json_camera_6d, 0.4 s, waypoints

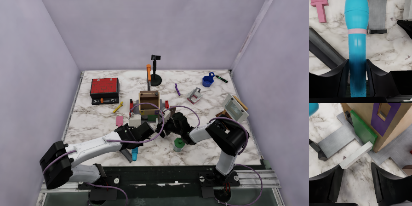R 30 140 1026, -74 -17 65, 58 -65 49, 58. L -102 194 902, -5 -2 100, 100 -2 5, 34. Camera 954, 2 -56 -83
{"right": {"position": [0.030, 0.140, 1.026], "rotation": [-0.341, -0.742, -0.578, 0.581, -0.649, 0.491], "gripper": 0.058}, "left": {"position": [-0.102, 0.194, 0.902], "rotation": [-0.021, -1.000, -0.021, 0.999, -0.022, 0.050], "gripper": 0.034}}

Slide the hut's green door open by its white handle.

{"right": {"position": [0.034, 0.126, 1.021], "rotation": [-0.327, -0.718, -0.615, 0.596, -0.662, 0.455], "gripper": 0.058}, "left": {"position": [-0.102, 0.194, 0.902], "rotation": [-0.020, -1.000, -0.021, 0.999, -0.021, 0.050], "gripper": 0.000}}
